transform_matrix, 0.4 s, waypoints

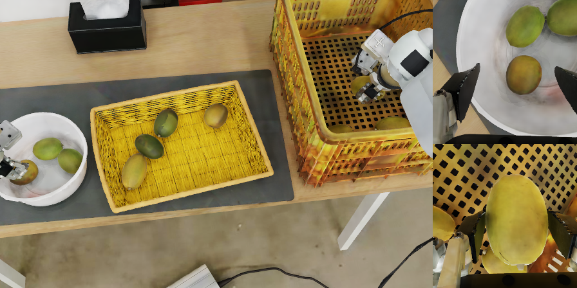R 743 -448 124, 42 -8 -90, 56 -76 33, 60. L 656 387 135, 49 -2 -87, -64 -69 -34, 73. Camera 170 -6 1003, 47 -6 -88, -12 -99 0
right matrix: 0.710 0.563 0.423 0.743 0.649 -0.757 -0.081 -0.448 0.274 0.332 -0.902 0.124; gripper: 0.060
left matrix: 0.596 -0.639 0.486 0.656 -0.723 -0.691 -0.023 0.387 0.350 -0.338 -0.873 0.135; gripper: 0.073

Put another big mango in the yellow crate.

right matrix: 0.730 0.595 0.336 0.743 0.659 -0.744 -0.111 -0.453 0.184 0.302 -0.935 0.058; gripper: 0.053
left matrix: 0.538 -0.572 0.619 0.673 -0.632 -0.760 -0.152 0.274 0.557 -0.310 -0.770 0.150; gripper: 0.074
